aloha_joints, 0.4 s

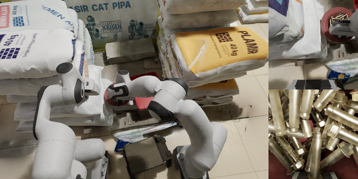R joints 51 42 -6 -103 32 135 70, 413 144 151, -28 15 -95, -9 -99 -14, 16. L joints 7 -50 -6 -158 -5 111 52, 302 322 473, 5 0 -100, -3 -100 0, 17. Camera -152 43 1302, 50 -1 -87, -5 -100 -2
[0.124, -0.873, -0.105, -2.758, -0.091, 1.942, 0.906, 0.22, 0.887, 0.729, -0.113, -1.805, 0.565, 2.357, 1.216, 0.20]

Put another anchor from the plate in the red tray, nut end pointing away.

[0.124, -0.873, -0.105, -2.758, -0.091, 1.942, 0.906, 0.23, 0.880, 0.714, -0.114, -1.816, 0.561, 2.351, 1.213, 0.12]
